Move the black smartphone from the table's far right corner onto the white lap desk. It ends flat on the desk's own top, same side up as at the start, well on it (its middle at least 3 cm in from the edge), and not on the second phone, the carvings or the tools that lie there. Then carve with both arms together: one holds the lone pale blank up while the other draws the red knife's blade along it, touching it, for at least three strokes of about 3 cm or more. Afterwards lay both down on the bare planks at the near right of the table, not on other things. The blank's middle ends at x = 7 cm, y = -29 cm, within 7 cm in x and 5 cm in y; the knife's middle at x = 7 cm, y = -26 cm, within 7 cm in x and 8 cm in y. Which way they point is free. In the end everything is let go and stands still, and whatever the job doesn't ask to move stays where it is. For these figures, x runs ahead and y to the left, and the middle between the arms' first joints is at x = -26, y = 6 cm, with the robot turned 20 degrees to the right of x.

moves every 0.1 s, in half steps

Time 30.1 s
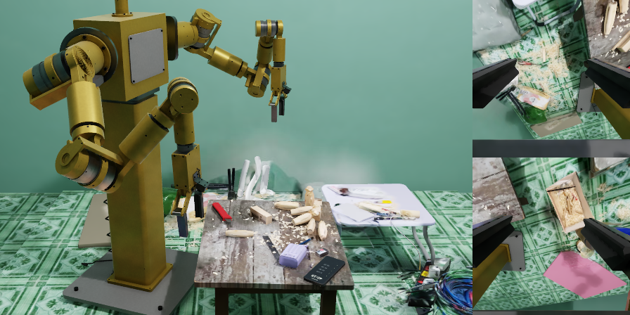C520 R470668569504600502468504405092e421618546 L543659792501600500464500407091e527613834

R503502501e500500500
R515504505503502497500e501502502 L500498494
R529508511504502494500e501504504 L500498494
R542516517506502494500e503506508 L501500496
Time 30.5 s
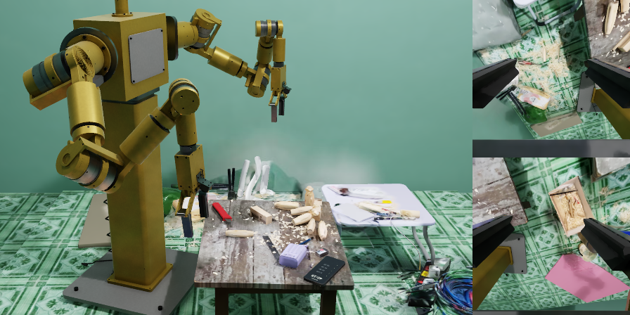C520 R475669570508600504467506406092e422619547 L543659792501600500464500407091e527613834

R555520523507502491500e504508511 L501500496
R566524525509502488500e503512514 L501498496
R575528526508502487500e504514516
R584534525507504485500e504514518
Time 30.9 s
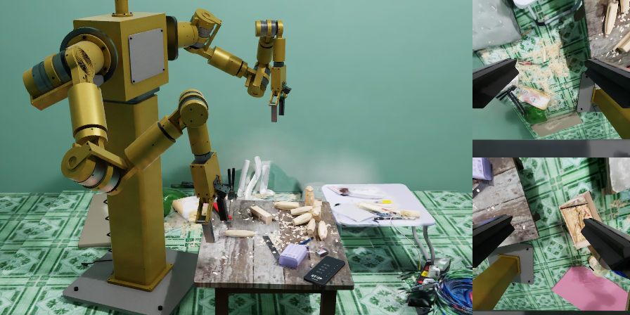C520 R490675575517598509467514407092e422621550 L543659792501600500464500407091e527613834

R588538526507504485500e505516519
R592542524507504485500e506516521
R597542522506504481500e504516524
R596546518502504482500e505518526
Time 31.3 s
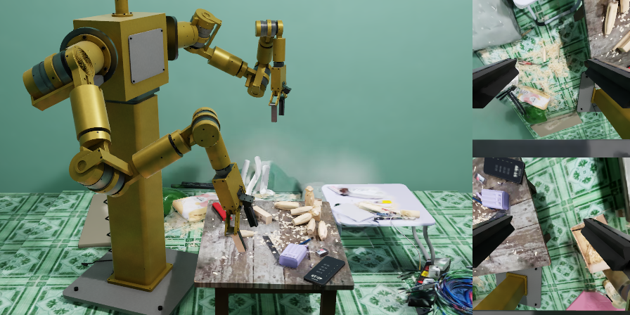C520 R511683579531594511468522408092e423625554 L543659792501600500464500407091e527613834

R595552515500502481500e506518528
R594554513499502479500e504518528
R587558511496500482500e504518528
R584558510493500481500e507518531
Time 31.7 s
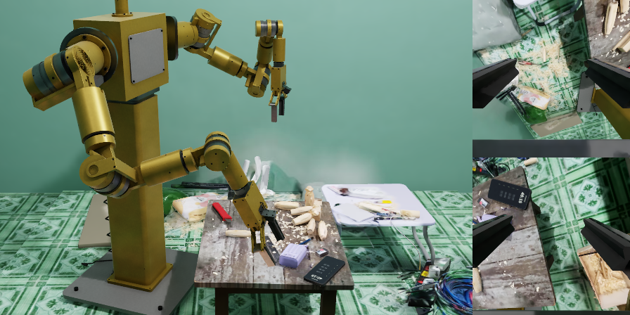C520 R532695581546589508471523407092e424629561 L543659792501600500464500407091e527613834

R580554509493498479500e503518531
R574556509491496480500e503516531
R567552514489496481500e505516530
R559550517486492479500e503514533
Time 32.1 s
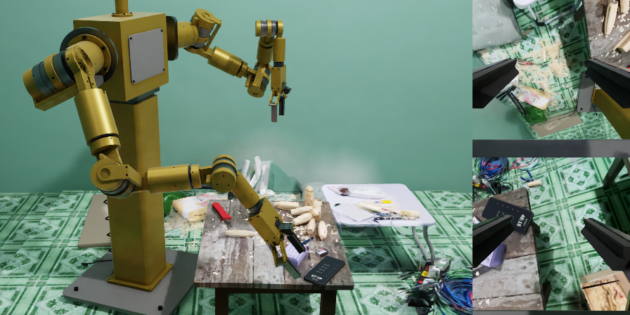C520 R549705583560580502479519404092e425632567 L543659792501600500464500407091e527613834

R554544521484490480500e503514531
R546540526485490482500e505512530
R544532533484488480500e503512531
R534530536485486482500e502512529
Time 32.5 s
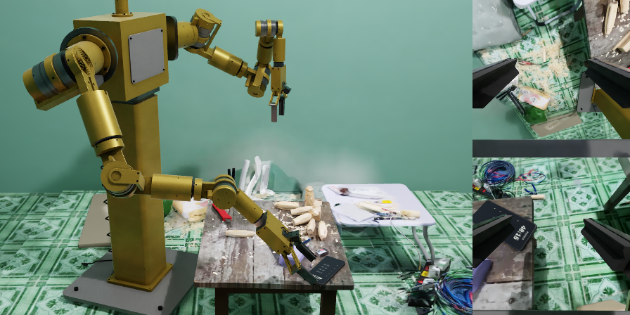C520 R559713588571570499490508401092e426635574 L543659792501600500464500407091e527613834

R528526541485484482500e501510527
R524520542487486481500e501508525
R516518545488486485500e500508523
R513514546489486487500e501506521
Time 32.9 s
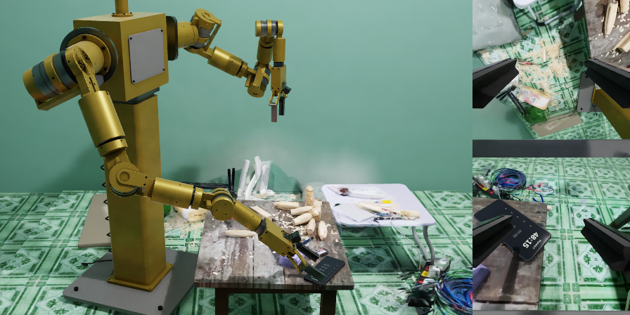C520 R564716598580560500502497400092e426637579 L543659792501600500464500407091e527613834

R510508545491486486500e500506519
R504506541493486488500e499504515
R501506533494490489500e500504513
R499506526495494493500e502502512
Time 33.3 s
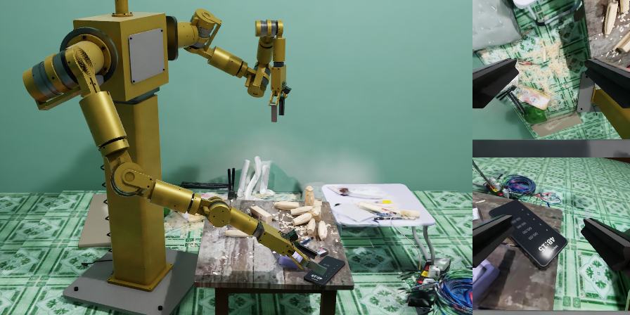C520 R566716606585552505511490401092e426638582 L543659792501600500464500407091e527613834

R502502523496494495500e501502508
R502502510e501500504
Re500500500
hold
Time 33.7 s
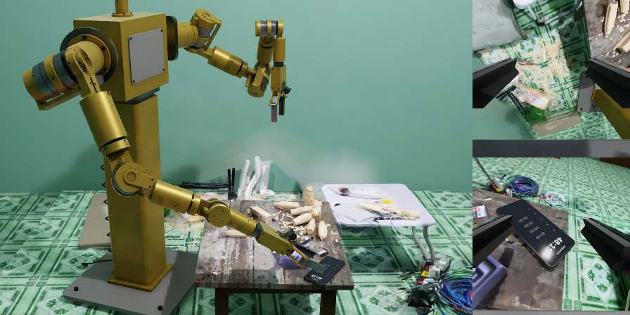C520 R565717609586551506513489402092e426638583 L543659792501600500464500407091e527613834

hold
hold
hold
R499510504500500500460
R500520511500500500460
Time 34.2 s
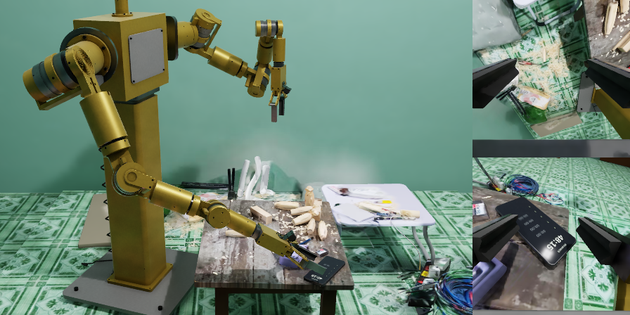C520 R565719609585552506513489401072e426638584 L543659792501600500464500407091e527613834

R500514511500500500464
R499510504500500500484
R500514500
R502514499
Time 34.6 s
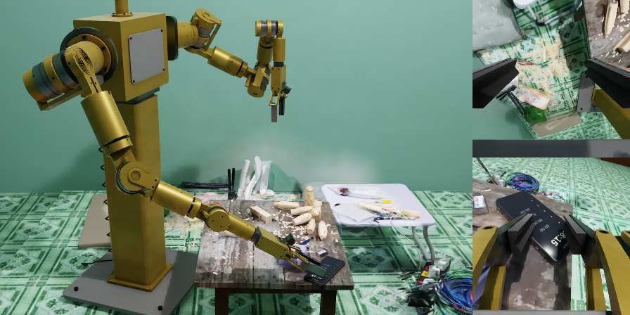C520 R565722610586551506513489402044e428637586 L543659792501600500464500407091e527613834

R503512501
R499514498
R499512496
R495508487
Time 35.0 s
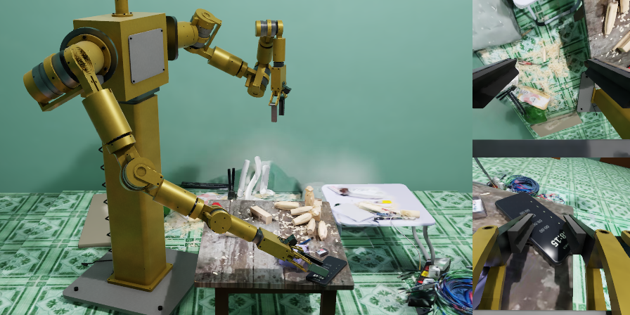C520 R566722610586550506513490401044e430636587 L543659792501600500464500407091e527613834

R493504479
R490504474
R490504474
R494504479
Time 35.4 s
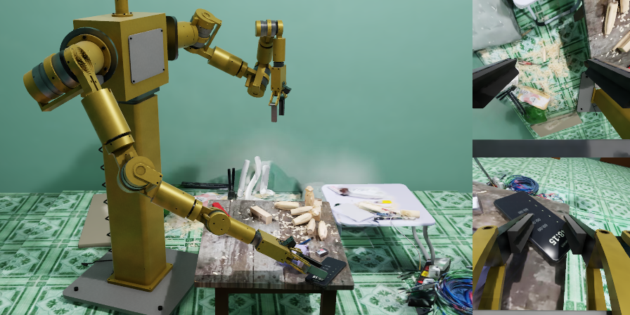C520 R565722607586550507513490401045e430635584 L543659792501600500464500407091e527613834

R494504479
R494504479
R493504479
R494504483
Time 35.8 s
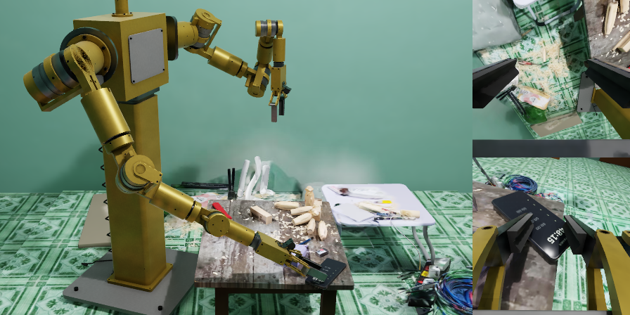C520 R564722604586550507513490401045e429635581 L543659792501600500464500407091e527613834

R494504483
R494504483
R495504485
R495504485
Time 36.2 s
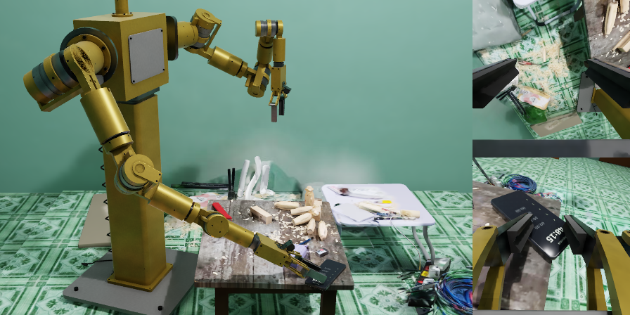C520 R564722602586550507513490401045e429634579 L543659792501600500464500407091e527613834

R495504485
R496504489
R497500491
R497494491
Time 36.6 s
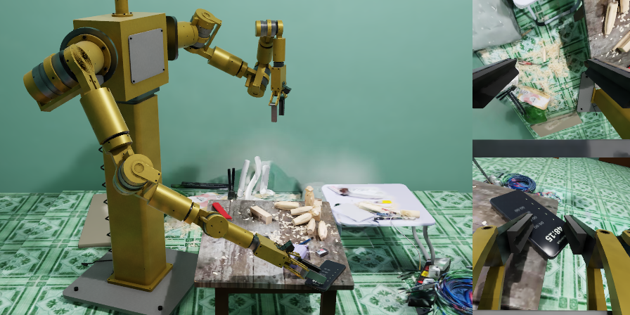C520 R563722601586551506514489402045e428634578 L543659792501600500464500407091e527613834

R496486489
R497482491
R497490491
R499498496
